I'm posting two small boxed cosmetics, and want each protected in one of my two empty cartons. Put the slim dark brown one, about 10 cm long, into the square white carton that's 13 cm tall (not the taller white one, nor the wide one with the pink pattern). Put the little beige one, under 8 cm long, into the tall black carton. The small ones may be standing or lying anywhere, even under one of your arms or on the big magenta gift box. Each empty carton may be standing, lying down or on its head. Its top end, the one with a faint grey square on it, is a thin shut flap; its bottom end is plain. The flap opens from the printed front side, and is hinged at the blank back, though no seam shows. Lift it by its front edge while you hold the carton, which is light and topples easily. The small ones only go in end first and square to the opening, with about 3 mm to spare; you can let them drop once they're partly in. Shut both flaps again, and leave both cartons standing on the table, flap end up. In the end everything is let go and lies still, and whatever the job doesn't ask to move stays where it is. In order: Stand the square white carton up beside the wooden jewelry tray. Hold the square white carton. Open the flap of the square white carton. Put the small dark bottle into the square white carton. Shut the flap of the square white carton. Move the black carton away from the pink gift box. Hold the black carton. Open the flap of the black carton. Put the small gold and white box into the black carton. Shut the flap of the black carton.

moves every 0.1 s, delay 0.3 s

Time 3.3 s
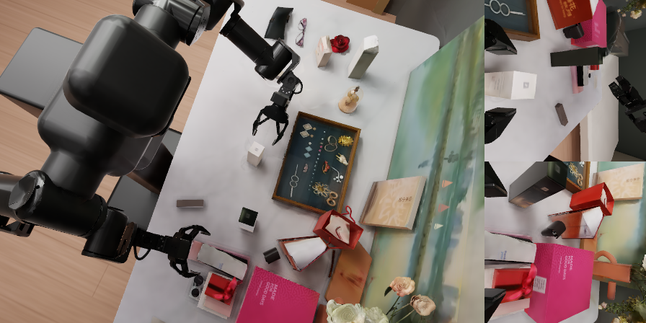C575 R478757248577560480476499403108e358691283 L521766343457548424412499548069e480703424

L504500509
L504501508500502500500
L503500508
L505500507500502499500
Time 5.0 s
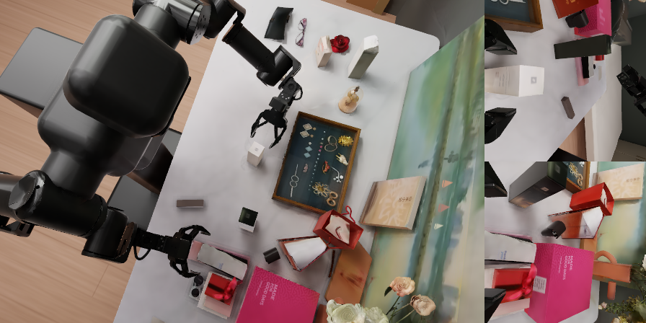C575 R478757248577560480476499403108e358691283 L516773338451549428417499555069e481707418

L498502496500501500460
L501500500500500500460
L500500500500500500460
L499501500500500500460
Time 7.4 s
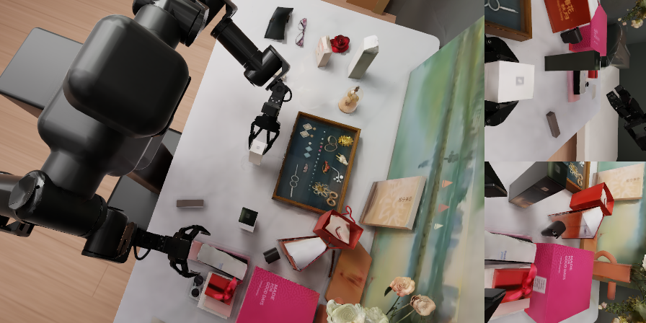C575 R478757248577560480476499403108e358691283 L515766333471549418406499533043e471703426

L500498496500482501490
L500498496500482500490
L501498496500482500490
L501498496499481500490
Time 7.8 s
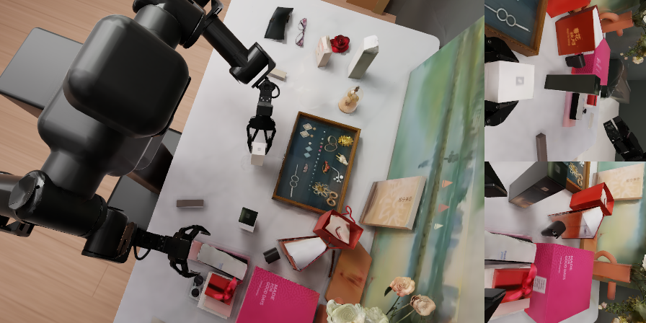C575 R478757248577560480476499403108e358691283 L516766331494549413400498506043e459702428

L501498496499481500490
L500499496500482501490
L501498496500482501490
L501497495499482500490
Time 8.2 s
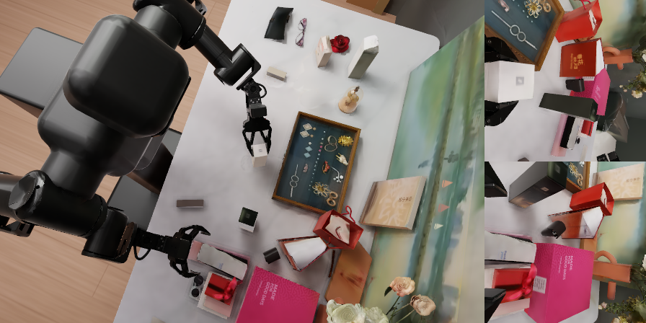C575 R478757248577560480476499403108e358691283 L517766329518549415402499479043e447701426

L500498495499482500490
L500499495499481501490
L500498495499481501490
L500498494499482500490
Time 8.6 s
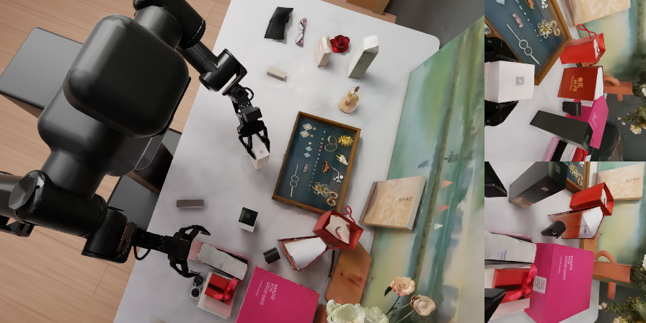C575 R478757248577560480476499403108e358691283 L519765328540549423412499453043e435702420

L500498494500482500490e486500487
L501499494500482501490e492501490
L499498493499483501490
L500499493499483500490
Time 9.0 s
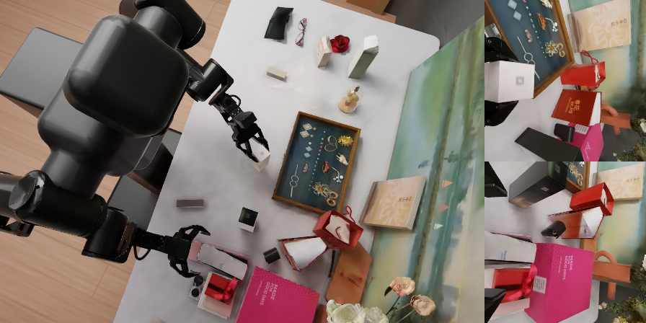C575 R478757248577560480476499403108e358691283 L520765328561549438429499430043e425702412

L501499493499482500490e494505484
L501500494499482500490e500506488
L501499492499484500490
L501500493499483500490
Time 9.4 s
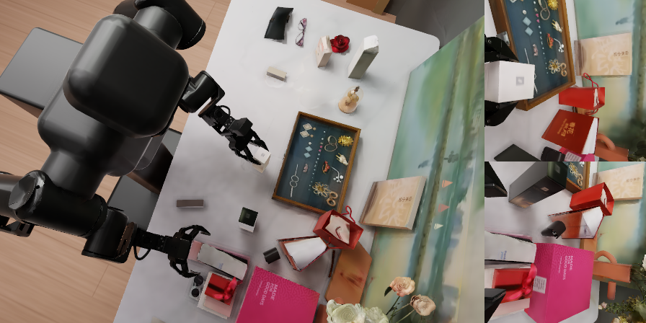C575 R478757248577560480476499403108e358691283 L521766327575550456450499413043e421703404

L502500494499482500490e501509479
L502502494499483500490e507511484
L502501492499485499490
L502503492499484500490
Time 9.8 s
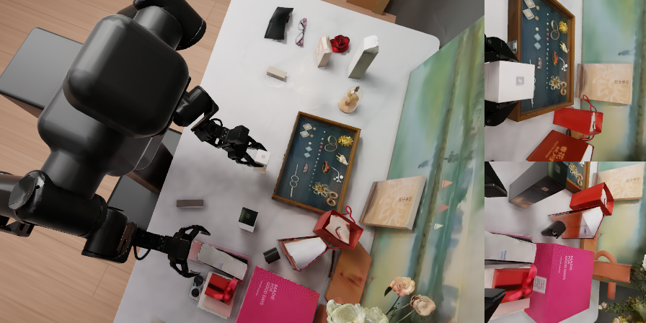C575 R478757248577560480476499403108e358691283 L521766326583550478475499403043e419706396

L502504493499484500490e518514487
L503508494499491499490e521514497
L502511494
L501512499501499500490
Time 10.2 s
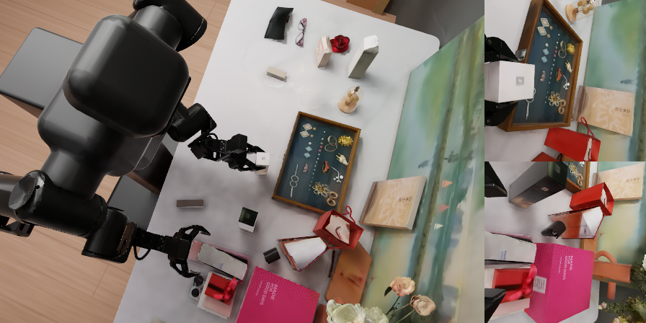C575 R478757248577560480476499403108e358691283 L522768325586550499499498400043e422709390

L501509499e517508505
L502506498499498500490e521509509
L503504497
L501504497
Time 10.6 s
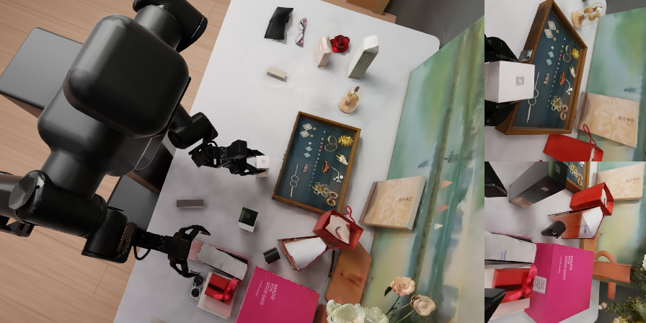C575 R478757248577560480476499403108e358691283 L521773324586551501503498400043e428713389

L501506499e516505507
L501506499e521507510
L503502498
L501501498
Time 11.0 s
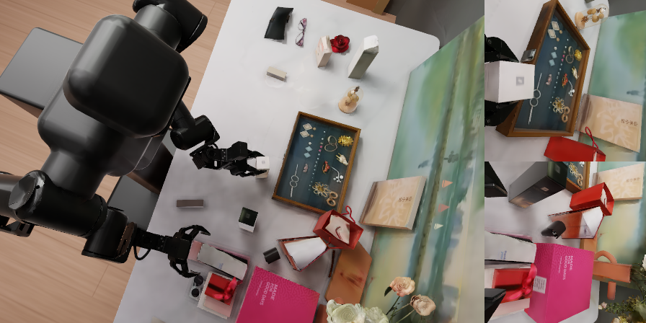C575 R478757248577560480476499403108e358691283 L521775323586551502504498400043e433715391

Le506502502
Le506502503
hold
hold
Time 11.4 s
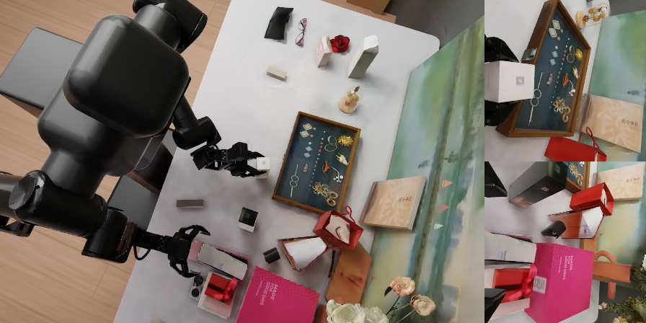C575 R478757248577560480476499403108e358691283 L522775323587550501503498400043e437716393

hold
L499500500500500500524
L499500500501500500524
L500500500500500500521
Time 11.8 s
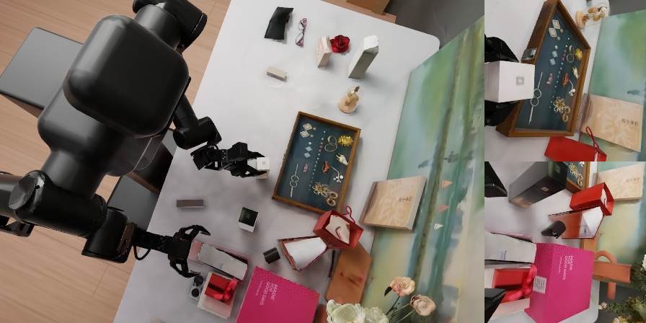C575 R478757248577560480476499403108e358691283 L522775323587550501503498400043e438716393

L501499500500500499507
hold
hold
hold
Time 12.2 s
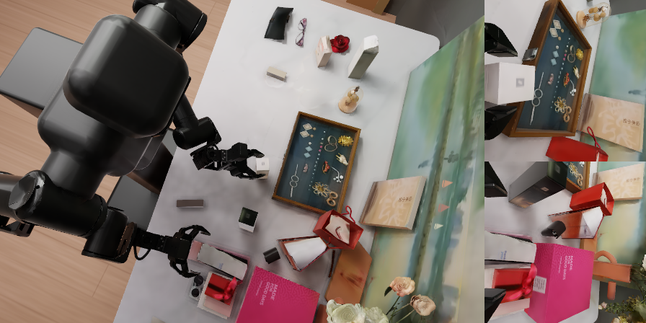C575 R478757248577560480476499403108e358691283 L522776323587550501503498400064e438716394

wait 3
L487492500
L474485500500501500500
L471487499e498494518
L480494502499507500500e510495527
L490495502498513498500
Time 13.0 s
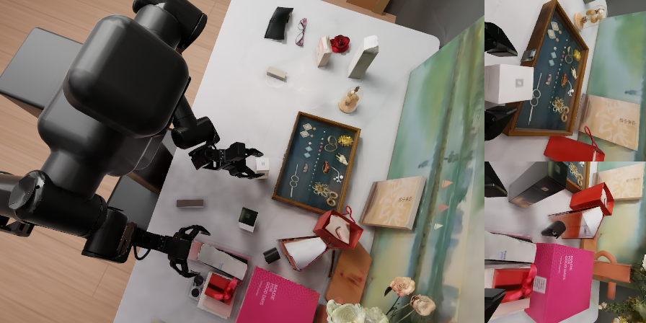C575 R478757248577560480476499403108e358691283 L518772323587549501502498400064e438715396

L495499506498515498500
L497502506498516498500
L500503508499517497500
L502504508499517497500
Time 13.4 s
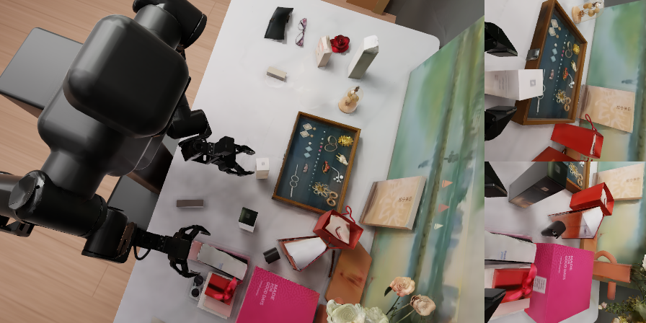C575 R478757248577560480476499403108e358691283 L513770324587547487488496401064e441712407

L503505509499518497500
L504506509498518497500
L505507510499517497500
L506506510499517497500
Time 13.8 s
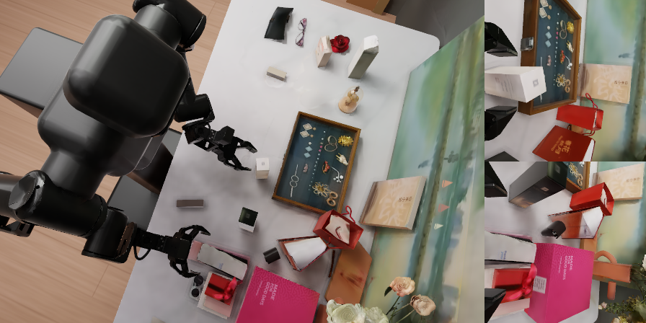C575 R478757248577560480476499403108e358691283 L513772326583543464462494408064e448708418

L506505509499518497500
L506506510499518497500
L506506509498517497500
L507507510499517497500
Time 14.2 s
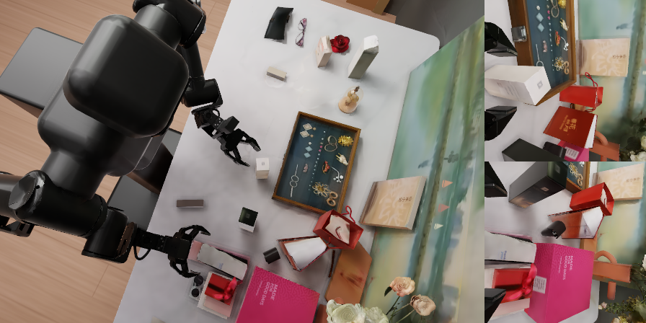C575 R478757248577560480476499403108e358691283 L514774329570538439436493423064e458703427

L507507510499517497500
L507506510499517496500e513498502
L505506509499518496500
L507506510499517497500
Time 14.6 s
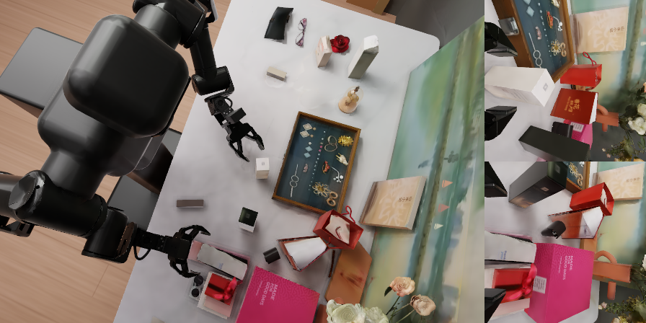C575 R478757248577560480476499403108e358691283 L516776332555533424420494440064e464700430

L509506511499517497500
L507507510498517496500
L506505506499509497500
L506505504500507498500
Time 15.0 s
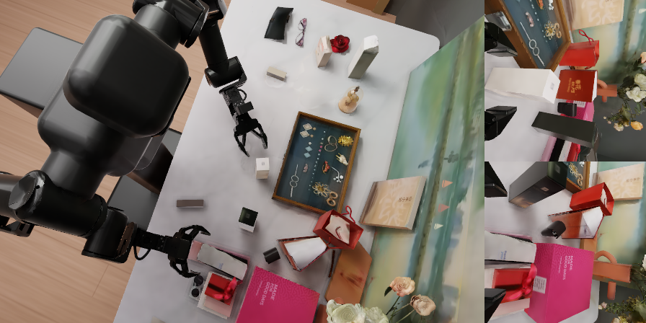C575 R478757248577560480476499403108e358691283 L517778335534529411407496463064e470700430

L501503503499511499500
L505504506499511498500
L505504505499510498505
L504504504499511498505
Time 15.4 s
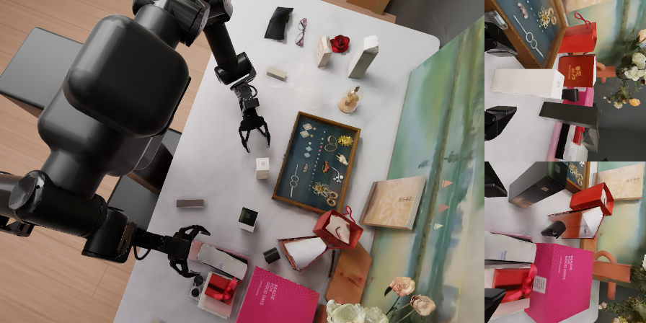C575 R478757248577560480476499403108e358691283 L518779338520527406402499479064e474702427

L504504504498511498500
L505503502499506499500
L503502500
hold
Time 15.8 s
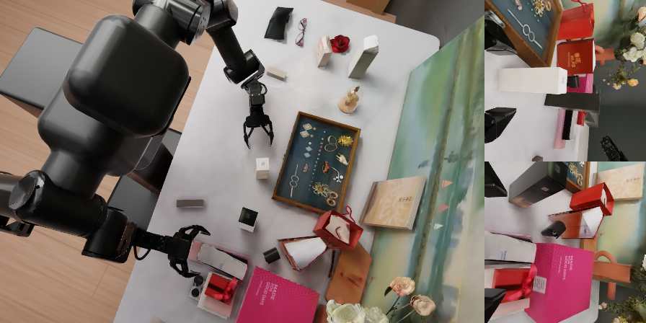C575 R478757248577560480476499403108e358691283 L519780340504524403400502496068e478705423

hold
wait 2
R505503514500498501484 L500504488
R511505528500497502484 L501507475
R515505535501496502488e504509482 L502507467499499500500
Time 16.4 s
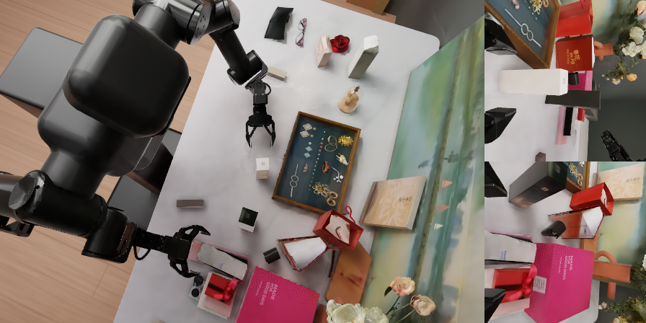C575 R478757248577560480476499403108e358692283 L520781340503524403400502497068e479707419

R511502523e502506475 L502504480
R511502524501496501484 L501504486
R512505530500496502485 L502505485
R515505535501496502489 L502504480
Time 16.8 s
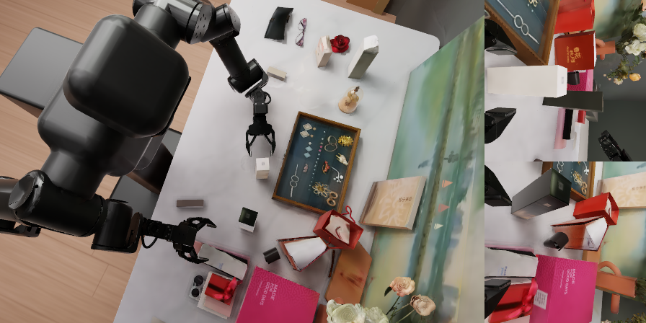C575 R482759258576562483479499402092e360694280 L519783330503524403400502497069e479710415

R510503523e508510486 L502502487
R511502523500498501484e510511484 L501503489
R512505530499496502484 L501504487
R515505537501495502489 L501504483
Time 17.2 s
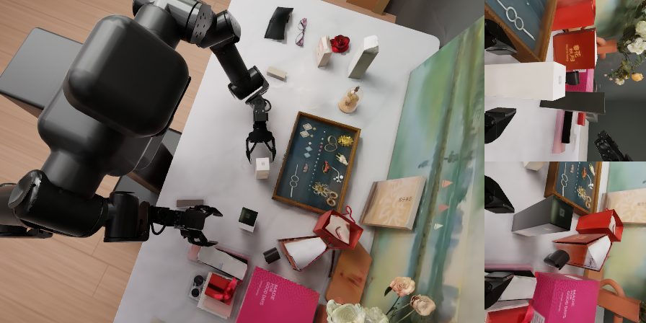C575 R486761269575565486483499402077e363698277 L520785324504524403400502497069e480712412

R510503523501497501500 L502502489
R511503522501498500484e513511495 L501501496500499500460
R512505528500497502484e517515495 L501501499500499500460
R515506535501495502489 L500500499500500500460
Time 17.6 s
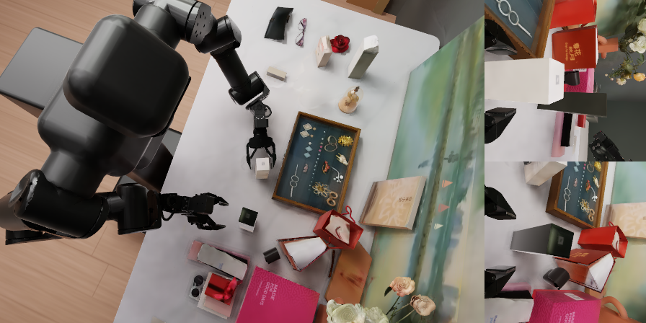C575 R490763280574567490488499401062e368703275 L520786320504524403400502497069e480713409

R511502523 L499500500500500500460
R510503522500498501484 L500500500500500500460
R512505528500497502484e521514501 L500500500500500500460
R515504536501496502489e526516501
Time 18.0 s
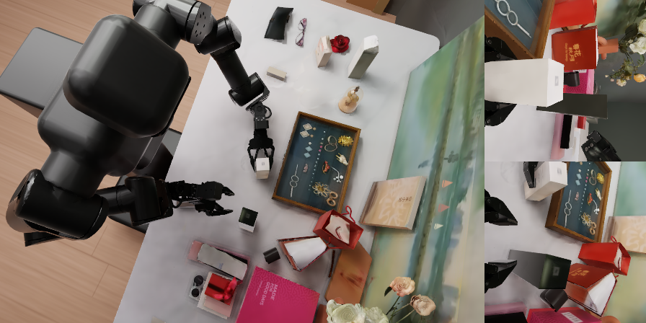C575 R495765291572569494492499400044e376709275 L520786319504524403400502496043e480713408

R511502523500497501500
R511502524500497501484
R512506529500497502484
R514505533501496502489e525512504
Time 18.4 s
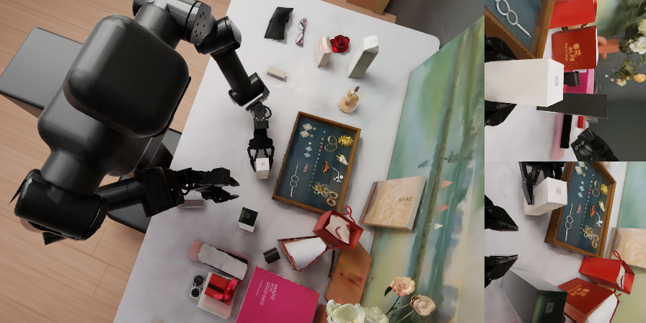C575 R499766301571571496496499400031e382713277 L520786319504524403400502496043e480713408

R510503522500497501500e520509496
R509501517500497500484
R507503517500498501484
R507503517500498501493
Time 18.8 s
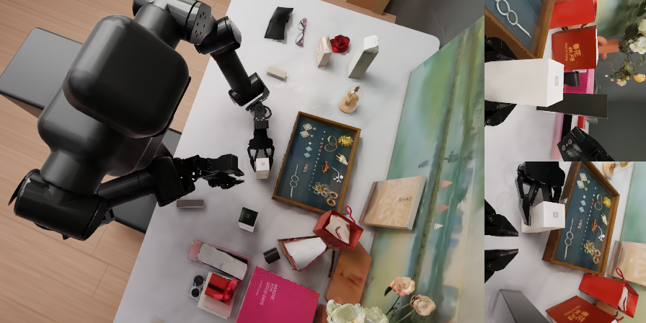C575 R503768311569572499499499400016e389716280 L520786319504524403400502496043e480713408

R506502514e516506495
R505501511500499501500e515506491
R505501508
R504501507
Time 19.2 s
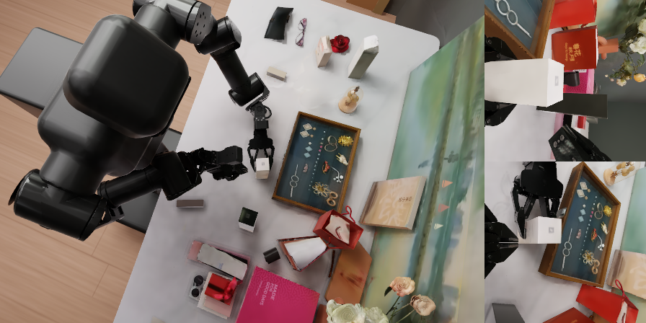C575 R505770318568574501502500400000e395718280 L520786319504524403400502496043e480713408

R503501507500499500500
R504500507e512504492
R504500506500499501500e514504490
R503501504
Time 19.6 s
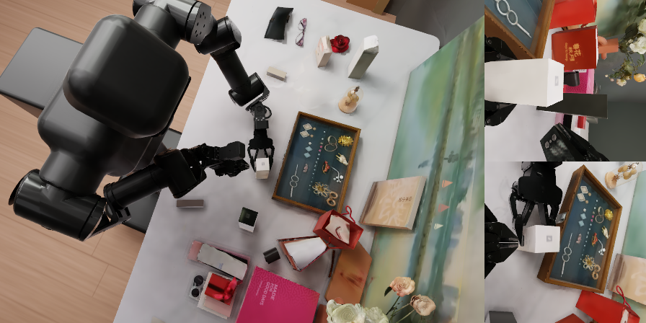C575 R506770321567574502503500400000e398719278 L520786319504524403400502496043e480713408

R502500502
hold
hold
hold
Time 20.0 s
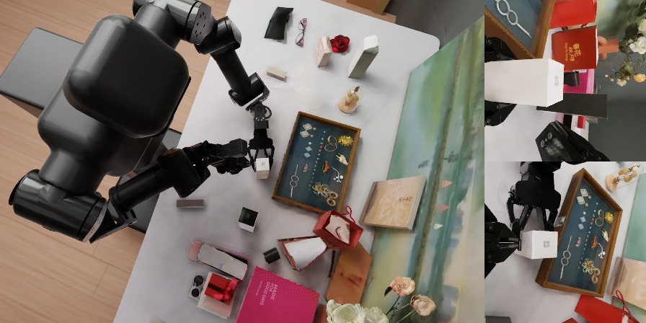C575 R507771322567575502504500400000e401720277 L520786319504524403400502496043e480713408

hold
R508501498501499500500
R516503497502499499500
R518502495
R514501498e517503490
R507496500e514503488
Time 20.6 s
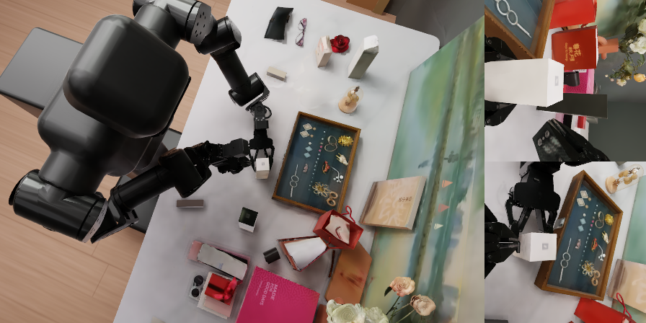C575 R510771322567574504505501400000e403720276 L520786319504524403400502496043e480713408

R504491498
R504487498
R504486499
R506485499e510501493
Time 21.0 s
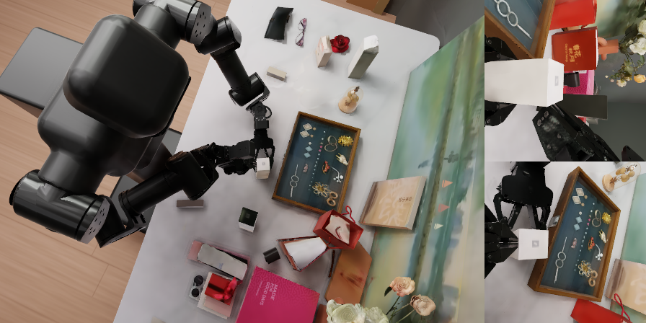C575 R513771322566575504505501400000e408721274 L521786320505524403400502496043e480713408

R508484499e513502491
R507489498
R505495498
R503499498
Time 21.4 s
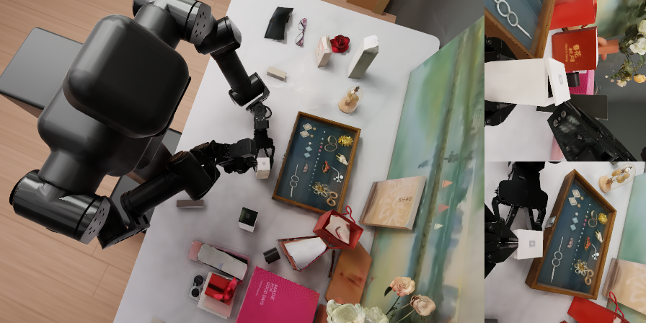C575 R514766322566575505505502400000e410722273 L521786320505524403400502496043e480713408

R502499498
R502499498
R502499498
R502499498
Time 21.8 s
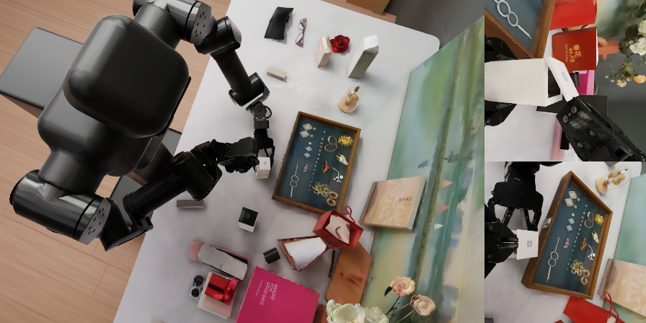C575 R515764322567574505505502400000e411722271 L521786320505524403400502496043e480713408

R502499498
R502500498
R501500498
R501499498
R502499498
R501500498
R494501498
R487503498
R490509499
R496514502e504500489 L502500500
R506504501e513501491 L502500500
R512493500 L502500500
R517488502
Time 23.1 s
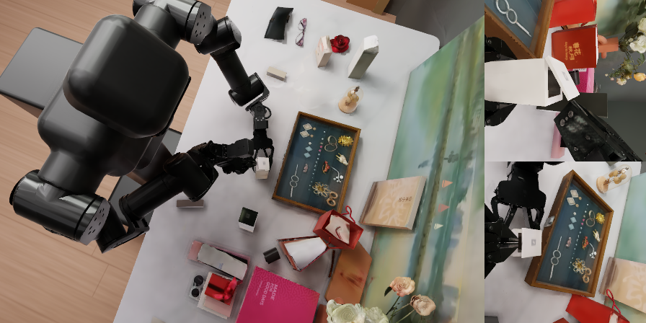C575 R512767322567574504504502400000e410722270 L520786319504524403400502497043e480713408

R516491502
R514495501e518500496
R511497501e518500492
R510498500
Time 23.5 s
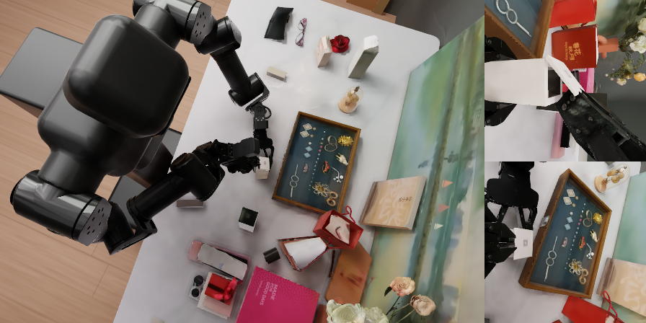C575 R519764322567574504505502400000e416722269 L520786319504524403400502496043e480713408

R507499500
R506499501
R506499502e513499493
R506499502e514498490
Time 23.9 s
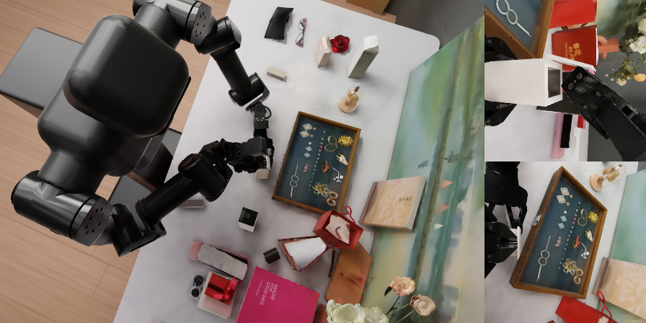C575 R522763322567574504505501400000e421722267 L520786319504524403400502496043e480713408

R506500500
R502501500
hold
R499500502
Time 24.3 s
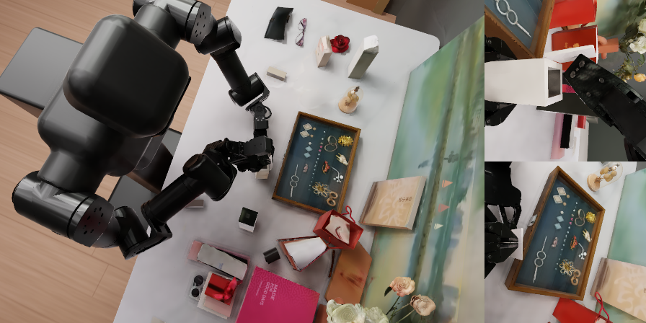C575 R525763322567574504504501400000e425721266 L520786319504524403400502496043e480713408

R499500502
R499501501
R499501501
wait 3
R486494498500499502514
R472488495500498504505
R476489495501499503500
R480498491500497507500
R478504487500495513505e505498489
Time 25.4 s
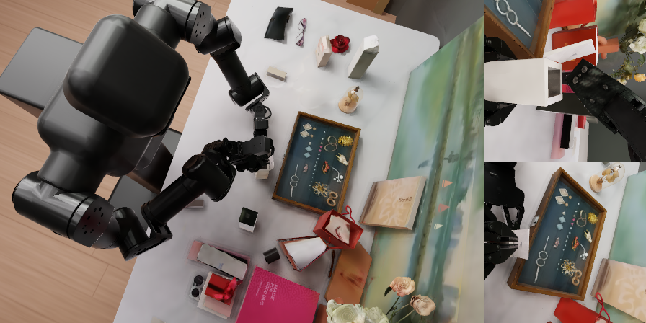C575 R519761322565576505506501400006e424721265 L520786319504524403400502496043e480713408

R481505483500495515508e511498488
R485505480499494515507
R485506481499494515506
R485506482499495515500
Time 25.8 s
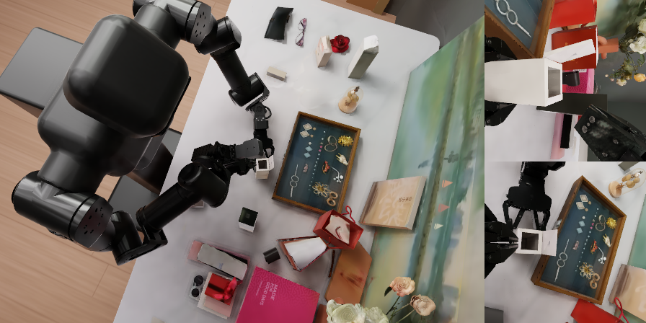C575 R509761318551585510513504401004e423721263 L520786319504524403400502496043e480713408

R483507483499495516506e520494482
R483508483500495516500e524491470
R482510478497495515507
R480510481498497514505
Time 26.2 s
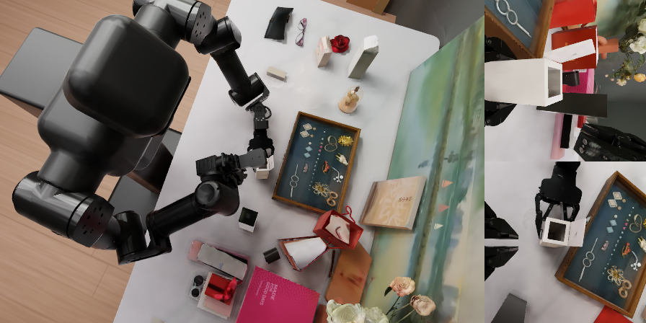C575 R501764313528595514520509403011e428720259 L520786319504524403400502496043e480713408

R479511479496498514508
R477510480496499513506e518480465
R475511480495501512511
R472512481495503511508
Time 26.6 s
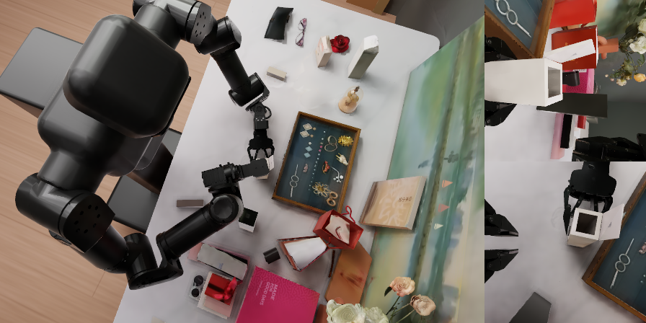C575 R492768306506599514522513403018e436714245 L520786319504524403400502496043e480713408

R471512483495506509514
R473511485494508506511
R476509489495507504507
R486505494497504502500
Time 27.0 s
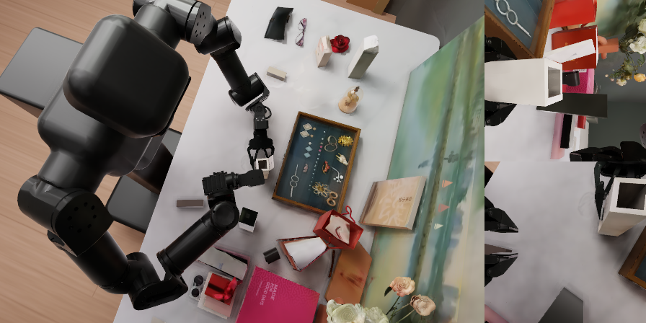C575 R481772299490599508516510402031e438709235 L520786319504524403400502496043e480713408

R489504495498503502511e501492488
R488504495498504502510e502490487
R489504492497504501507
R490504495497503501500
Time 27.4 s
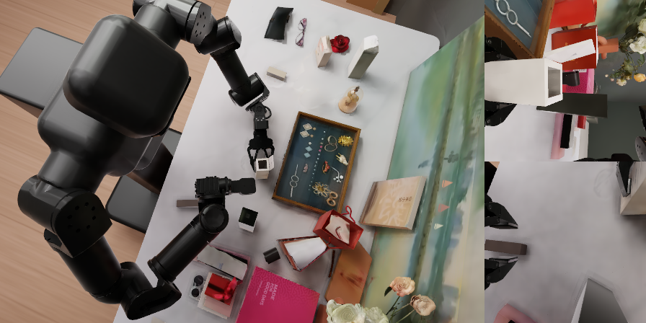C575 R474775296486599505507506400041e435707230 L520786319504524403400502496043e480713408

R491503497498503501500
R492503498499502501500e507490490
R493503497499502501500e511487488
R495502494497501501500
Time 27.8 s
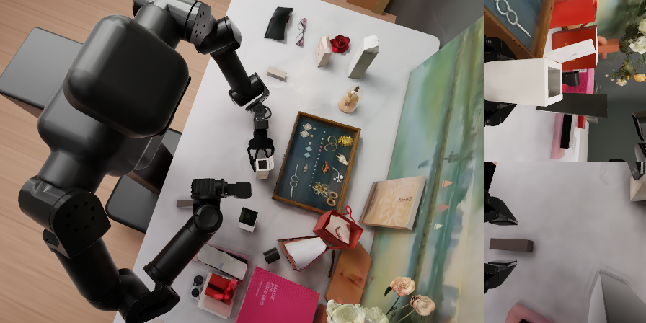C575 R470776294484599502502503400048e435704227 L520786319504524403400502496043e480713408

R495502496498502501500
R496501498
R497500499e507492494
Re508492494
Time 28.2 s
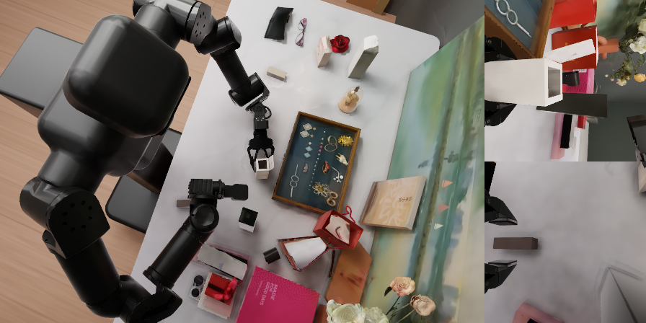C575 R468777293483598501498500400048e436702224 L520786319504524403400502496043e480713408

R501499498
hold
hold
hold
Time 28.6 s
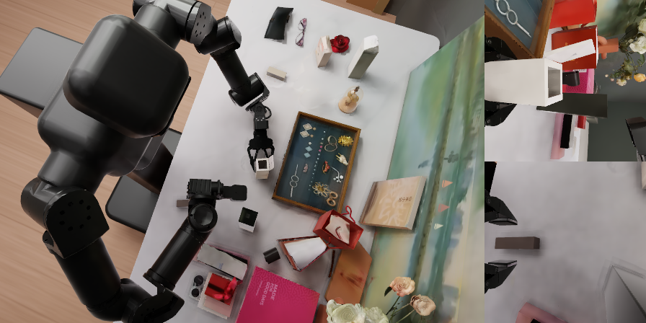C575 R467778293483598501498500400048e437700223 L520786319504524403400502496043e480713408

hold
R497515500499500499500
R495530500499499498500
R491532501499499499500
R492529501
